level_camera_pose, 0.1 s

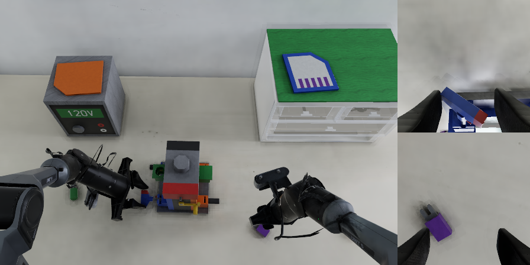R 197 799 227, -3 99 11, 95 -1 30, 60. L -154 832 288, 57 82 -4, 4 2 100, 48. Camera 865, 0 86 51, 100 0 0
R549700307497599511595499530060 L462708322557582496504502600048

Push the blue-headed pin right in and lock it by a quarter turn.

R549700307498599511595499530060 L461708322557582498502500600036
